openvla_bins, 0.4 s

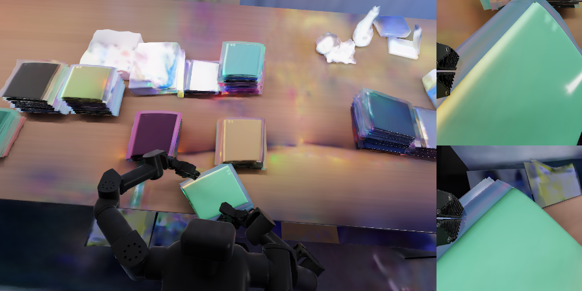R 4 405 1249, -59 27 76, 36 -76 54, 0. L -117 188 1352, 57 45 69, -37 89 -27, 0. Camera 1331, 1 -45 -89

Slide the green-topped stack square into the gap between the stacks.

124 131 127 131 129 128 0 90 153 115 130 109 89 0
